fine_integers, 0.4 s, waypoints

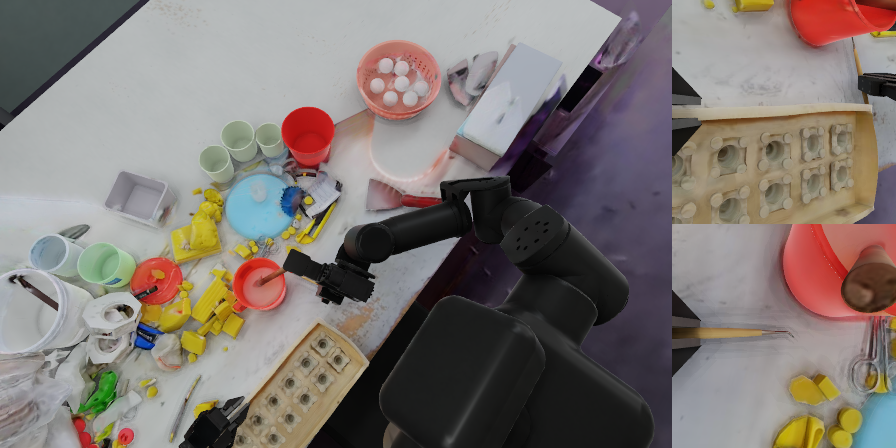R 302 -52 34, 26 7 -96, 27 -96 0, 8. L 276 269 86, -5 -64 -77, -100 7 0, 10. Camera 185 52 1071, 18 -23 -96, -78 -62 0
30220,-5199,3374,-30517,-4176,-4110,816,27558,26895,8550,17497,-18715,6291,973

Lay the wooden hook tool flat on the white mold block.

30867,-19420,9263,-33217,-3092,-1545,0,27558,26895,8551,17496,-18712,6297,0
